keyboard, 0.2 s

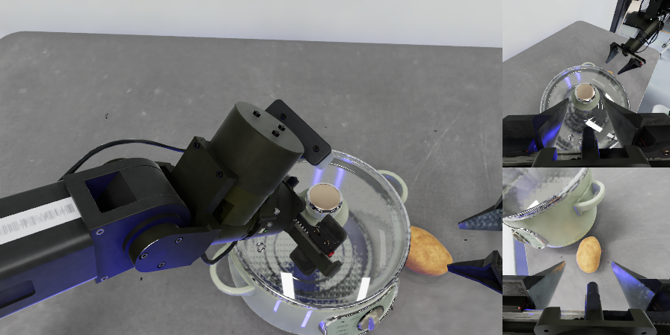R 305 528 241, -65 72 23, 52 21 82, 88. L 68 399 234, 59 68 43, 58 1 -81, 69. Camera 606, 0 81 58, 100 0 0

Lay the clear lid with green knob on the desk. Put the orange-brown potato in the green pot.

R> a16 f20 w12 q4 L> d11 f15 w8 x1
